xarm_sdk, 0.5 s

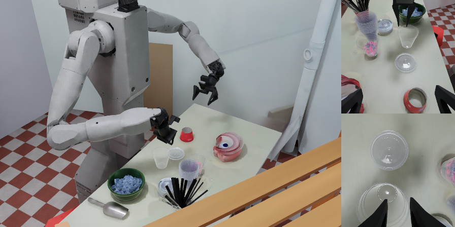R 392 -113 151, 4 35 -94, 100 -7 2, 27. L 412 171 255, 0 -86 -51, -100 0 0, 89. Camera 1080 -1144 1175, -45 69 -56, 84 55 0
right.set_servo_cartesian([392.2, -112.8, 151.4, 178.8, -20.4, 86.6])
right.set_gripper_position(258)
left.set_servo_cartesian([412.0, 170.6, 255.4, -179.5, -59.4, -90.4])
left.set_gripper_position(844)

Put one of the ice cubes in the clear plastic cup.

right.set_servo_cartesian([349.9, -272.2, 142.9, 180.1, -17.6, 75.4])
right.set_gripper_position(264)
left.set_servo_cartesian([412.2, 170.6, 255.6, -179.4, -59.4, -90.5])
left.set_gripper_position(850)
